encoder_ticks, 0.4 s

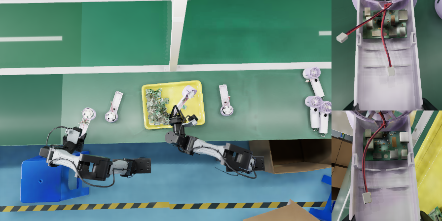R joints 71 113 62 20 65 96, 291 62 127, 98 4 -22, -18 -40 -90, 40. L joints 77 104 68 -63 43 102, 176 564 81, 64 -26 -72, -37 -93 1, 40. Camera 99 128 1475, 14 -1 -99, -2 -100 0
2853,3338,2749,2278,2788,3137,40,2928,3234,2824,1327,2543,3212,40

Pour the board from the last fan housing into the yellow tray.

2867,3446,2722,2668,2810,2973,26,2927,3212,2832,1304,2547,3207,26
